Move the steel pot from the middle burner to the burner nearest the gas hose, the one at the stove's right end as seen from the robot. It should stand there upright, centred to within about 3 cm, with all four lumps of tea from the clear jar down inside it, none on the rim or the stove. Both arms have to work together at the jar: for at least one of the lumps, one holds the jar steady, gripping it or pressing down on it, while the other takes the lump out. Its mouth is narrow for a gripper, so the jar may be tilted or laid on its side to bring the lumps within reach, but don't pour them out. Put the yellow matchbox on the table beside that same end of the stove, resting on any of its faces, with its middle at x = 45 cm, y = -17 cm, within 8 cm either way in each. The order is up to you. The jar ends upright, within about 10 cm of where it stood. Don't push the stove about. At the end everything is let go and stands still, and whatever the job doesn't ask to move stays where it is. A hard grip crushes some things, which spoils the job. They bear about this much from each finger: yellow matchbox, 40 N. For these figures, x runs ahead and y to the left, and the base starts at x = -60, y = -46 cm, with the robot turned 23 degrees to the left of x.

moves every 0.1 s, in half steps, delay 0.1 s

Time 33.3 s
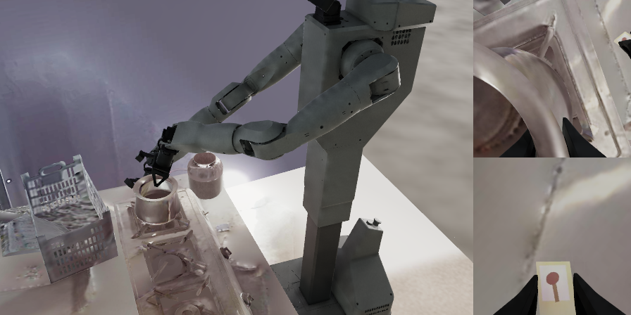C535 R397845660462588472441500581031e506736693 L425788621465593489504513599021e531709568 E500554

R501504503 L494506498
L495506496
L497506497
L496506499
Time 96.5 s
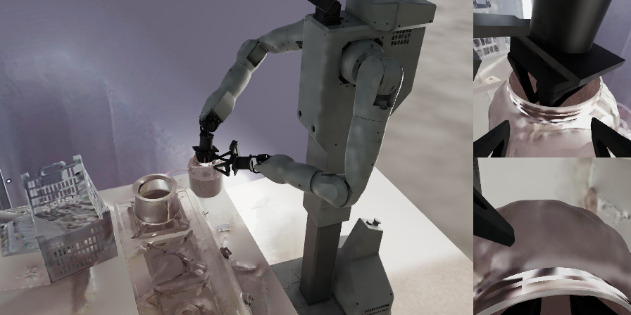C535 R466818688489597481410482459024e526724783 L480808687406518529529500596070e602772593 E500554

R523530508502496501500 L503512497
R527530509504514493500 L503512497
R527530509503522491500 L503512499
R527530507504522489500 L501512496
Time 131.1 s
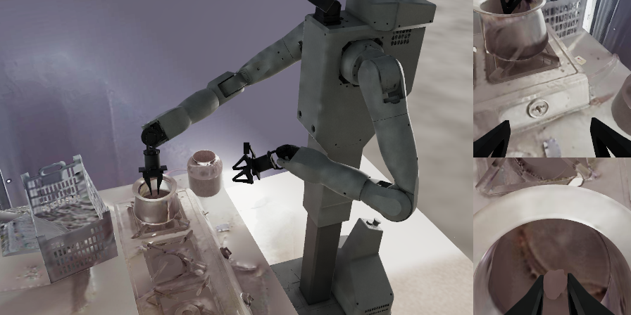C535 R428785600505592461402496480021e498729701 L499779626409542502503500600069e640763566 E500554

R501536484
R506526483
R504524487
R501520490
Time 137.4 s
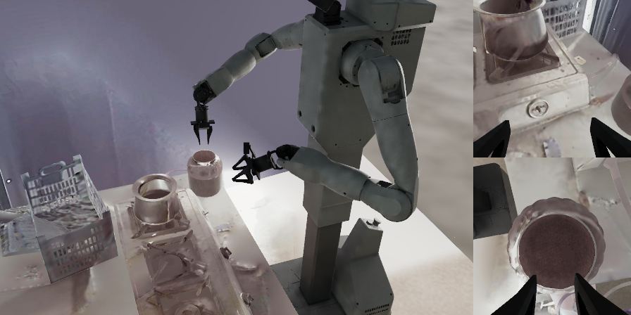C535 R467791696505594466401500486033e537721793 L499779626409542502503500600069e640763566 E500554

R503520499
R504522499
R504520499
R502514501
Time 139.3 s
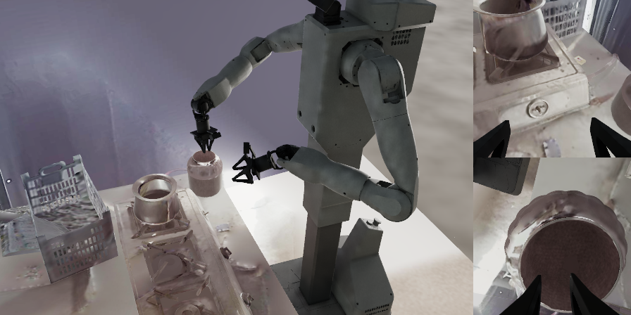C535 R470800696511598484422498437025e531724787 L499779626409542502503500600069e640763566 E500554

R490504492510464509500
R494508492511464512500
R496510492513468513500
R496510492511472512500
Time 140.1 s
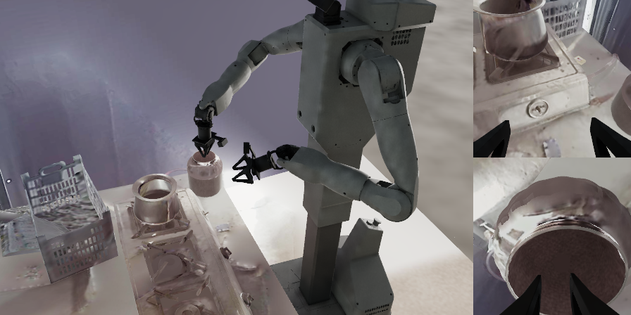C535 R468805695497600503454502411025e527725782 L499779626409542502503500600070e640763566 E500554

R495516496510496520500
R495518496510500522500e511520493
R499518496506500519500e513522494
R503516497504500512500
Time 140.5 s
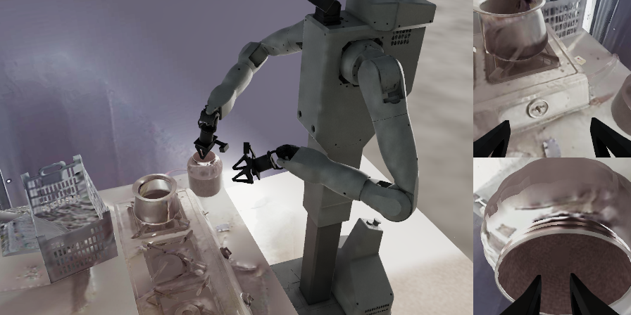C535 R465807695482598510457502410025e527727781 L499779626409542502503500600070e640763566 E500554

R504518499504500508500
R500516500504500508500
R496516499504500508500
R498514499502500507500
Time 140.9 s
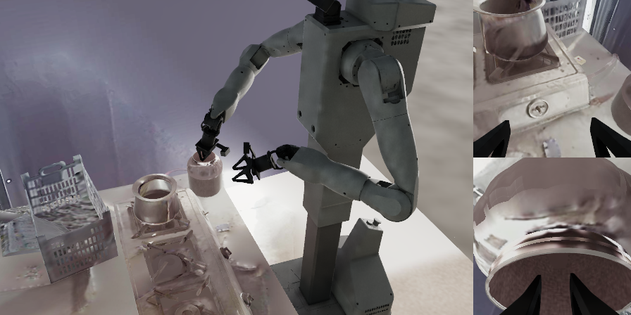C535 R465810695476596513457502410025e528729781 L499779626409542502503500600070e640763566 E500554

R500510500
R502506501
hold
hold
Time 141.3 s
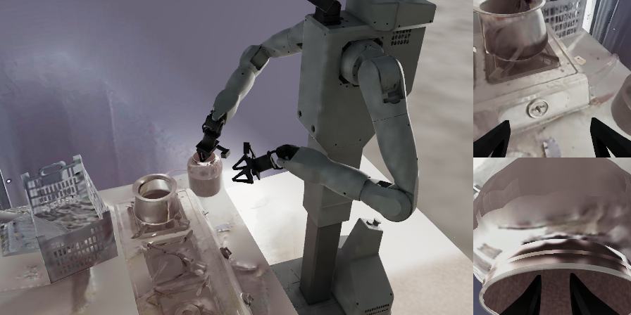C535 R465811695473595514458501409025e529730780 L499779626409542502503500600070e640763566 E500554

R497508501
R497512503
R497512503
R497514503
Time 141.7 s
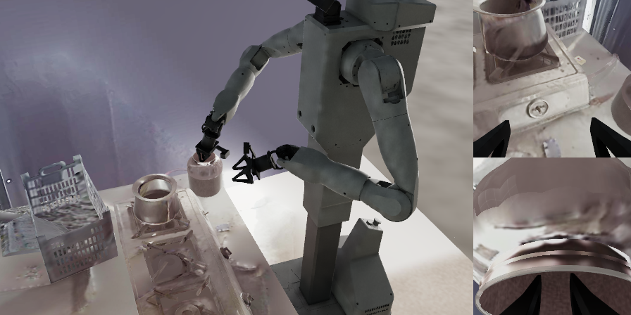C535 R464812695473595514457501410025e529730780 L499779626409542502503500600070e640763566 E500554

R495516503
R497512503
R499508502
R501504498
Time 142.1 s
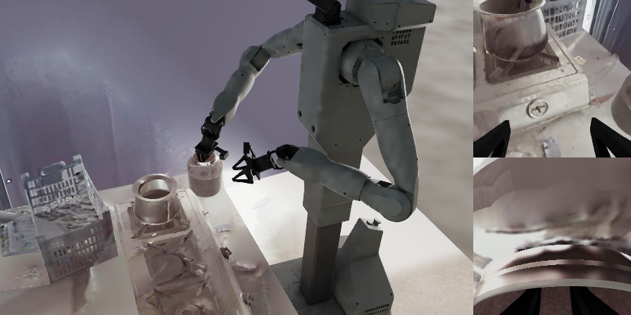C535 R464814696473595514457501410025e529731780 L499779626409542502503500600070e640763566 E500554

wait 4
R498508499
R498514499
R498512499
R501508498
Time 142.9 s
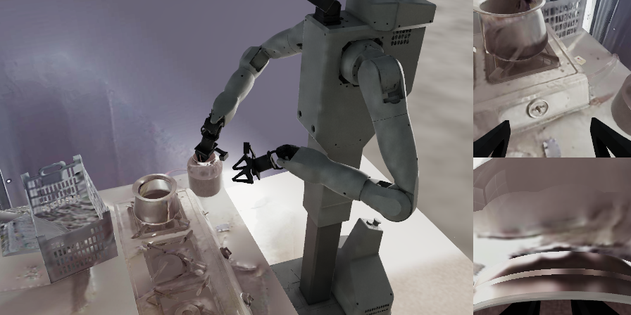C535 R463815696473595514457501410025e529731779 L499779626409542502503500600070e640763566 E500554

hold
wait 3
R499508502
R497514501501502498500
R499516504501506498500
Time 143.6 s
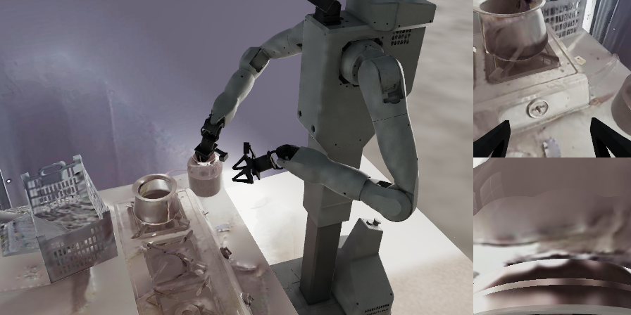C535 R463816696473595514457501410025e529731779 L499779626409542502503500600070e640763566 E500554

R501514503499508497500
R504514501499508497500
R503514503499508497500
R503514505
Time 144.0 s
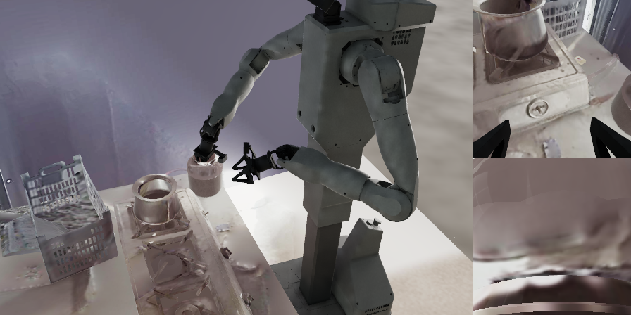C535 R463818696475596514453501412025e529732778 L499779626409542502503500600070e640763566 E500554

R503516505500500500500
R502516507500490500500
R504518508500482500500
R507518511502484501500
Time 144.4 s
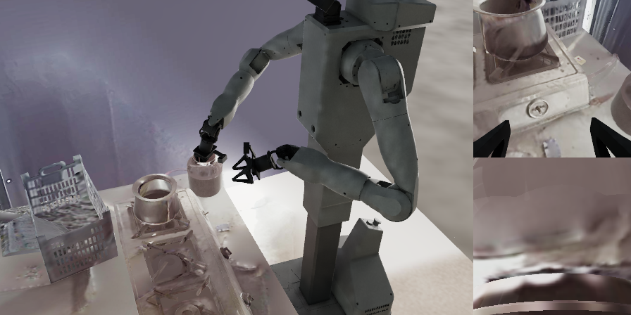C535 R462818695474596512456499410025e529733778 L499779626409542502503500600070e640763566 E500554

R510518514504490499500
R511518512503504499500
R512516515502516501500
R512516515502520501500
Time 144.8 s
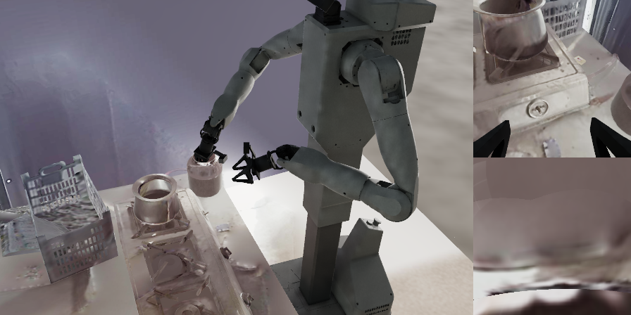C535 R461818696471595511460498408024e529732779 L499779626409542502503500600070e640763566 E500554

R514518515503516499500
R517520512502502494500
R518520510503492491500
R518520510503488491500
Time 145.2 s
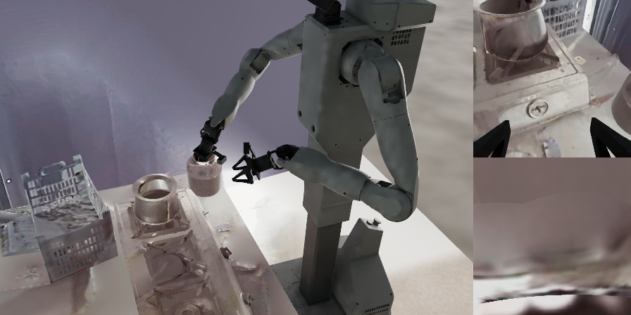C535 R461818696470595513454498411024e529733778 L499779626409542502503500600070e640763566 E500554

R518522508503486491500
R516520509503490492500
R516518509502496494500
R514518509
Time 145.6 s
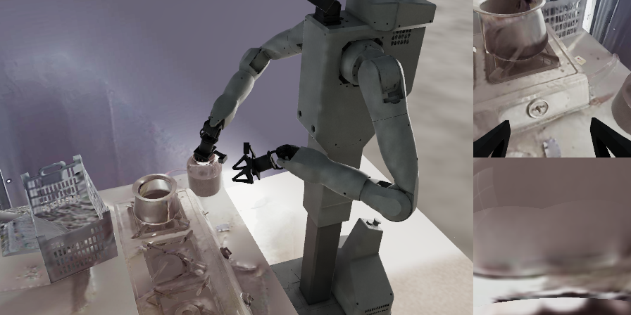C535 R461819696472595512460500408024e529732779 L499779626409542502503500600070e640763566 E500554

R516518509
R516518509
R514518509
R515518511
R516518509
R513518511502500494495
R514518509502500494495
R513516511503500497492
R513516511503500497495
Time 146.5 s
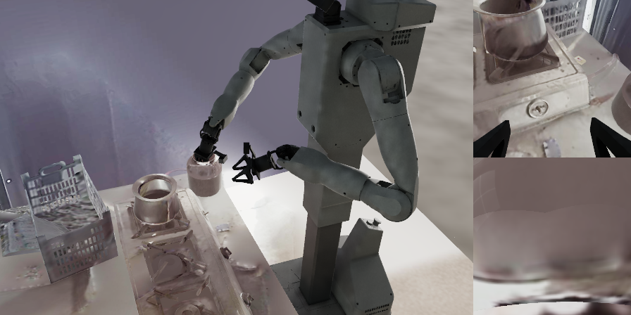C535 R462819696473595511461500408022e529732779 L499779626409542502503500600070e640763566 E500554

R513516511503500497495
R500500500500500500506
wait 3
R504496501
R504488499
R509468499
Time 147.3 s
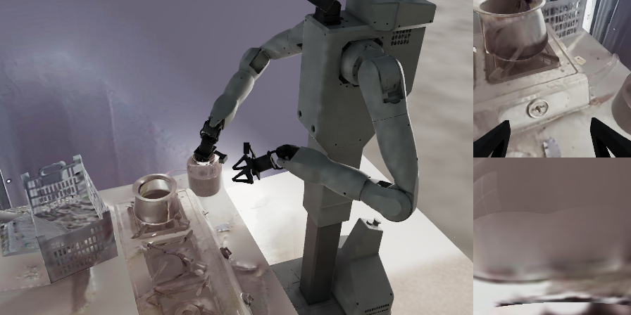C535 R462819696473595511461500408022e529732779 L499779626409542502503500600070e640763566 E500554

R514450496
R515438492495508496500
R506432494489514494500
R497426497486522491500
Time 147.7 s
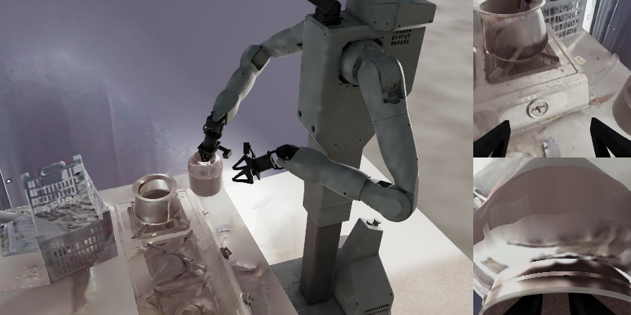C535 R467811695477597511458500409022e529729782 L499779626409542502503500600070e640763566 E500554

R498426499483528488500
R497426497481530487500
R500430500483528488500
R499460504492516493500
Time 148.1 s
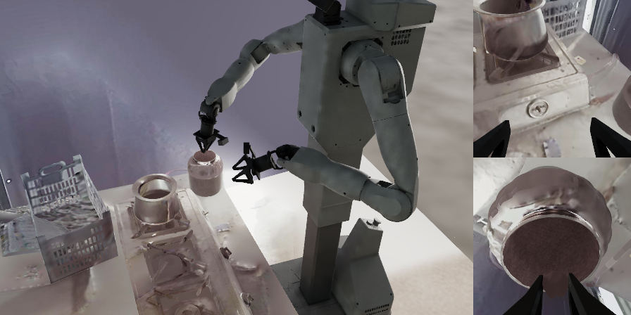C535 R467796693488599502441494419022e529725785 L499779626409542502503500600070e640763566 E500554

R499488504
hold
hold
hold
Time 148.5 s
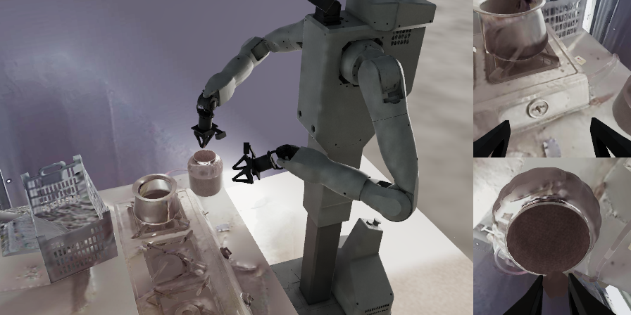C535 R466792694489599500437493422022e528723786 L499779626409542502503500600070e640763566 E500554

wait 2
R489490475493510496500
R481480449487518489500
R472472432483522488500
R469470429483524488500
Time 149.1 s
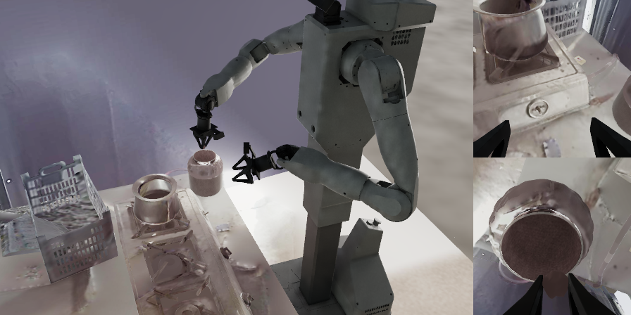C535 R466791689495600496431493428022e527725783 L499779626409542502503500600070e640763566 E500554

R468468431482524490500
R469472433483522488500
R474474432485522489500
R472472432485524489500
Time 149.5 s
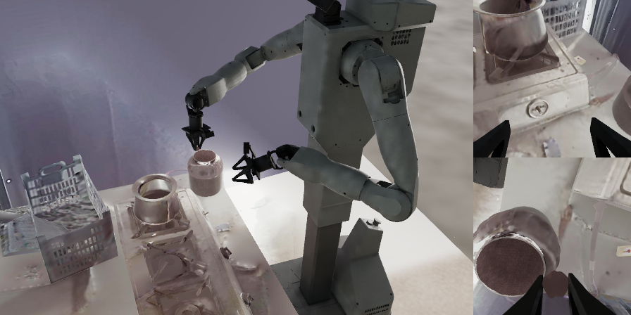C535 R460785677502599485419493442022e522731773 L499779626409542502503500600070e640763566 E500554

R473470430483522488500
R470470431483522488500e471510455
R469474433485522489500e469506454
R467470434486520491500
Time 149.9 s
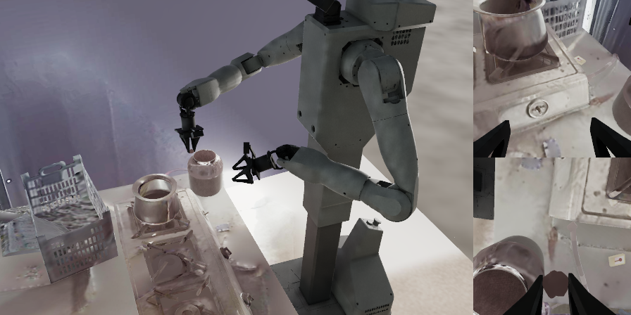C535 R456780664508596474410496457022e518734764 L499779626409542502503500600070e640763566 E500554

R468472432486518491500
R469476429488516492500
R467480428490514492500
R467480428492512493500
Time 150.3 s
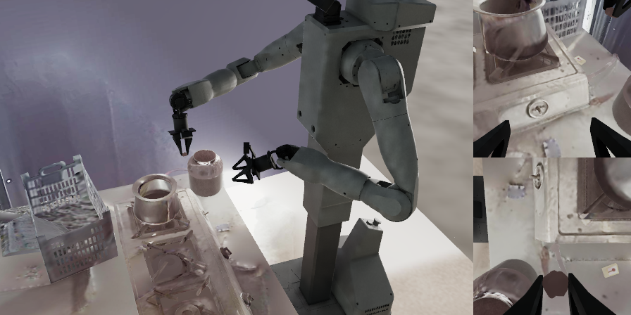C535 R450776652510594466405499469022e513736753 L499779626409542502503500600070e640763566 E500554

R464482429494510494500
R464484429493508496500
R463486429495504496500e464488436
R466490430e463482435
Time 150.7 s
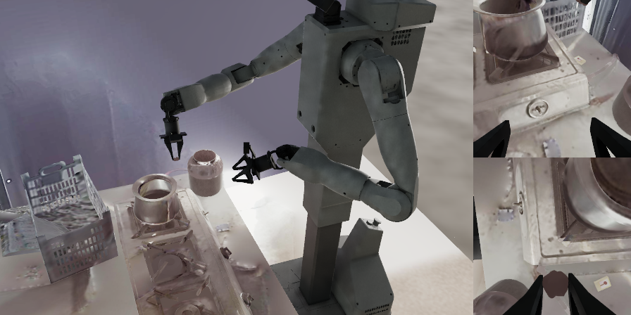C535 R443773639511592461403502475022e508737741 L499779626409542502503500600070e640763566 E500554

R459488434500502500500
R457484431500502500500
R458490429
R461492428500498500500
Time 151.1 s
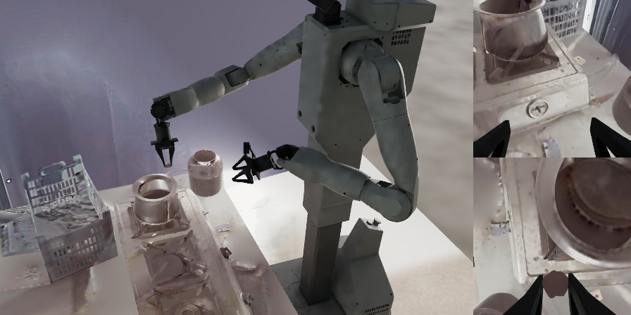C535 R436772627513591462403504477022e502734728 L499779626409542502503500600070e640763566 E500554

R465494427
R464494429501498498500
R469504433
R473512434
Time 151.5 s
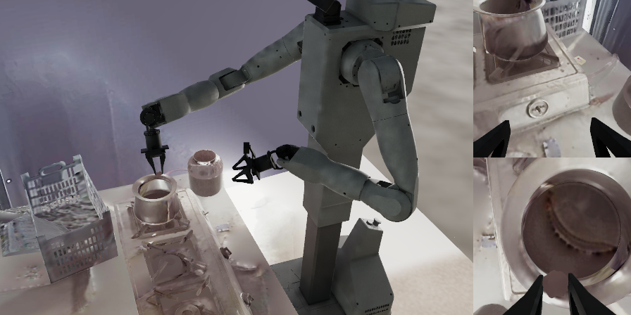C535 R430772614514592462403505476022e498730712 L499779626409542502503500600070e640763566 E500554

R487532443500498500500
R497548451
R505558460
R511564468
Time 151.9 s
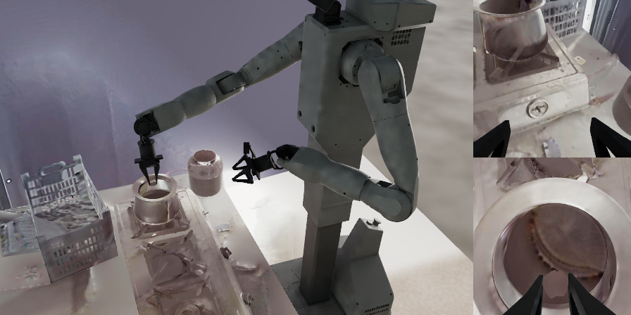C535 R426777604514592462403505476022e498727699 L499779626409542502503500600070e640763566 E500554

R510544482
R509538486
R504536487
R502538486
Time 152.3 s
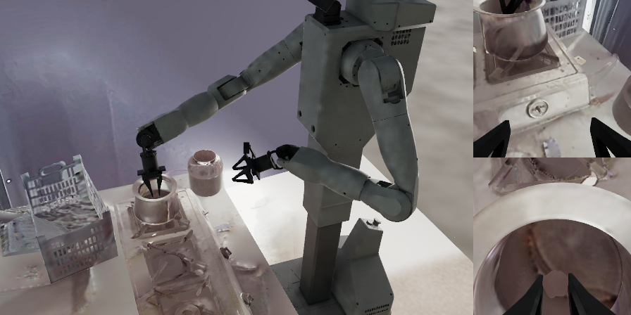C535 R428786600514592463403505475022e500729694 L499779626409542502503500600070e640763566 E500554

R507528485
R506524487
R503520491
R500520494
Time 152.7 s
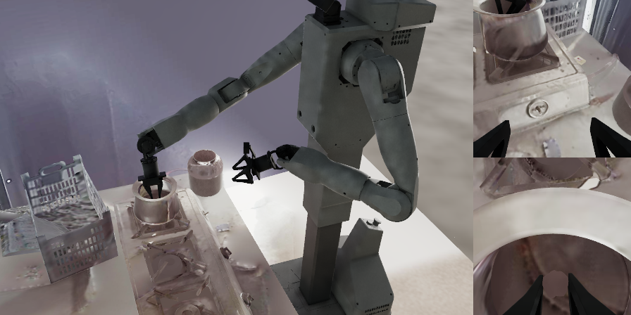C535 R429791598514592463403505476022e501730690 L499779626409542502503500600070e640763566 E500554

R503518492
R503518492
R503518492
R503516492
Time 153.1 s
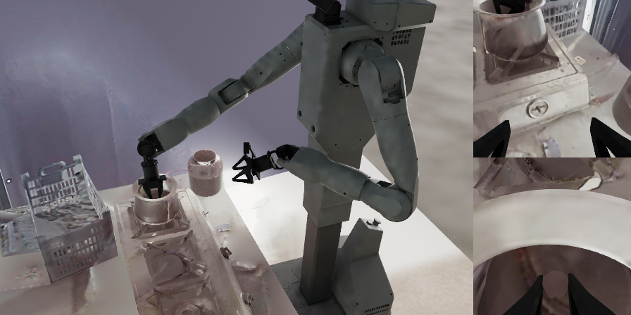C535 R429794596514592463403505476022e502730688 L499779626409542502503500600070e640763566 E500554

R502512494
R501506498
hold
hold
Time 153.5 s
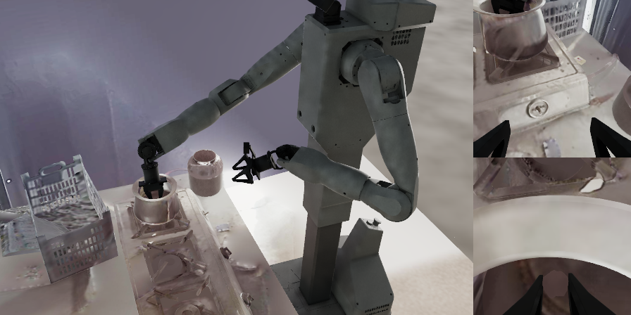C535 R429795596514592463403505476022e502730687 L499779626409542502503500600070e640763566 E500554

R499504502
R497504501
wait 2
R499502502500500500514
R499502502500500500512
R500502500500500500507
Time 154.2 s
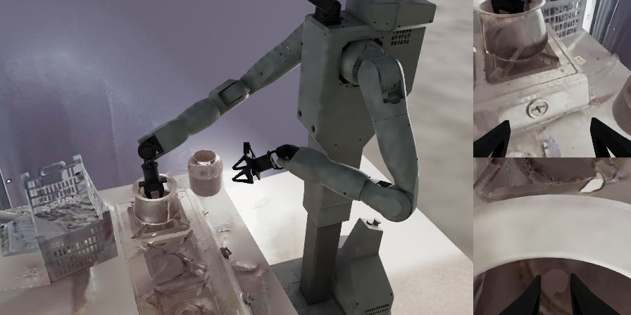C535 R429795596514592462403505475030e503730687 L499779626409542502503500600070e640763566 E500554

hold
hold
hold
R499492504
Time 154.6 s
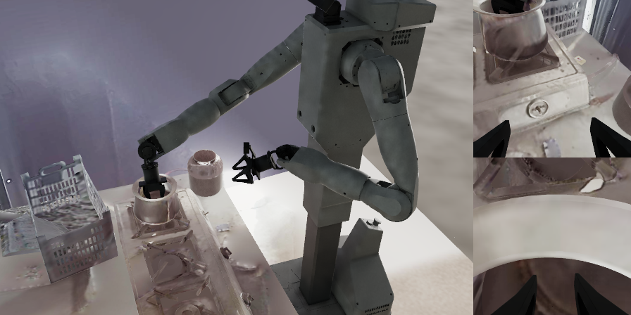C535 R429795596514592462403505475033e502730687 L499779626409542502503500600070e640763566 E500554

R497482508
R491454520
R484432535
R479420544
